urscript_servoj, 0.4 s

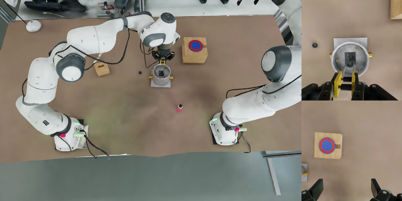R joints -1 -5 -3 -92 0 89 -5, 529 -558 509, 5 -1 -100, 3 -100 2, 87. L joints -42 42 -31 -69 21 106 -65, 365 -118 236, 1 -1 -100, -9 -100 1, 32. Camera -260 -12 1160, 36 -2 -93, -4 -100 1
servoj([-0.0157, -0.0921, -0.0525, -1.6082, 0.0045, 1.5557, -0.0793]) # right
rq_move(1) # right
servoj([-0.7279, 0.7394, -0.5391, -1.2089, 0.3751, 1.8512, -1.1425]) # left
rq_move(162) # left

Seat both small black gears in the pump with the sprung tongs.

servoj([-0.7616, 0.7728, -0.5006, -1.1952, 0.4241, 1.8763, -1.1915]) # left
rq_move(255) # left
